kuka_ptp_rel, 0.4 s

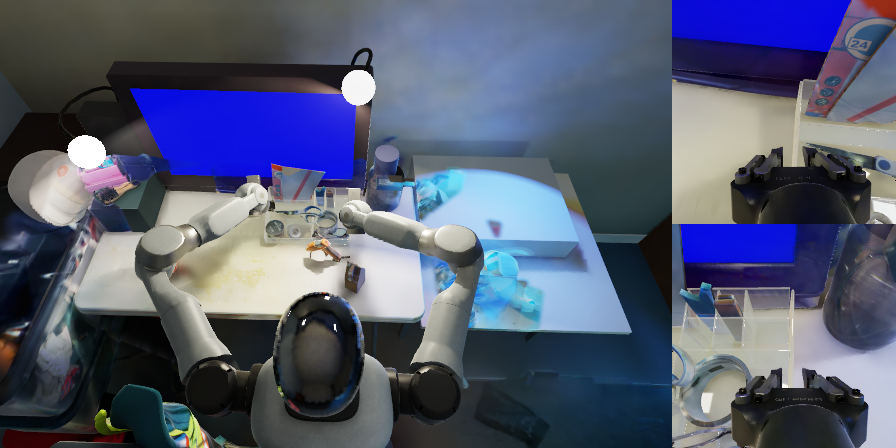R joints -154 -72 95 73 141 -15 48, 708 -63 46, 58 2 -81, 0 -100 -2, 26. L joints 151 52 -90 -68 -141 28 -35, 728 258 50, 51 2 -86, 10 -99 4, 26. Camera -188 -30 1277, 57 1 -82, 3 -100 0

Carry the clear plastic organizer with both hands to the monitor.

R: PTP_REL {A1 4.94, A2 2.28, A3 1.93, A4 4.96, A5 3.62, A6 -1.84, A7 4.20}
R: GRIP(26.4)
L: PTP_REL {A1 -5.52, A2 -2.51, A3 -0.85, A4 -4.45, A5 -3.12, A6 3.01, A7 -4.66}
L: GRIP(26.2)
